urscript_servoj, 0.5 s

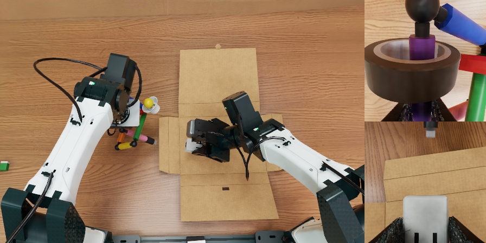R joints 27 91 48 -19 -38 -47, 259 -6 83, 5 71 -70, 99 -10 -4, 34. L joints -14 92 76 -64 -7 -13, 318 190 145, 20 8 -98, 0 -100 -8, 14. Camera 20 33 895, 36 0 -93, -3 -100 -1
servoj([0.4779, 1.5927, 0.8370, -0.3310, -0.6690, -0.8185]) # right
rq_move(159) # right
servoj([-0.2468, 1.6079, 1.3262, -1.1151, -0.1178, -0.2321]) # left
rq_move(216) # left

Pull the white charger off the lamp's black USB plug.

servoj([0.4691, 1.6422, 0.9847, -0.6633, -0.4691, -1.0467]) # right
rq_move(255) # right
servoj([-0.2470, 1.5859, 1.2946, -1.1048, -0.1297, -0.2362]) # left
rq_move(255) # left
